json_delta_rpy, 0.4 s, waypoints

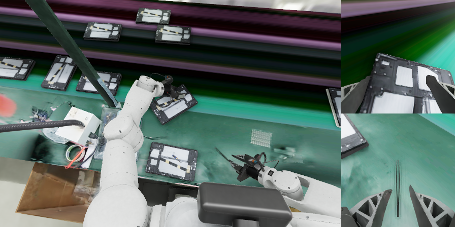R 237 -184 57, 44 51 -74, 76 -65 0, 32. L 601 96 31, 37 -67 -64, -67 -67 32, 82. Camera 88 104 900, 39 3 -92, 10 -99 0

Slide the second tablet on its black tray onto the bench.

{"right": {"position": {"x": 0.1, "y": -0.1, "z": -0.1}, "grip": 0.40}, "left": {"position": {"x": -49.1, "y": -40.0, "z": 1.0}, "rotation": {"roll": 0.2, "pitch": -0.4, "yaw": -16.7}}}
